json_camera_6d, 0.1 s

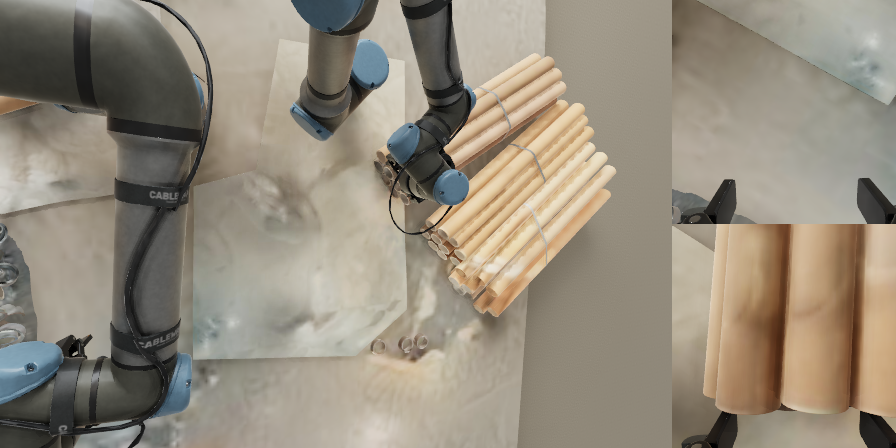R 172 -138 1099, -21 -21 96, 52 80 29, 88. L -435 248 717, -20 -19 96, 43 86 26, 88. Camera 1061, 38 9 -92
{"right": {"position": [0.172, -0.138, 1.099], "rotation": [0.827, -0.559, 0.060, 0.521, 0.803, 0.289], "gripper": 0.088}, "left": {"position": [-0.435, 0.248, 0.717], "rotation": [0.878, -0.469, 0.094, 0.433, 0.863, 0.260], "gripper": 0.088}}

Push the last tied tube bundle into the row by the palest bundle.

{"right": {"position": [0.183, -0.142, 1.101], "rotation": [0.827, -0.560, 0.054, 0.524, 0.802, 0.288], "gripper": 0.088}, "left": {"position": [-0.435, 0.248, 0.718], "rotation": [0.878, -0.469, 0.093, 0.434, 0.863, 0.260], "gripper": 0.088}}
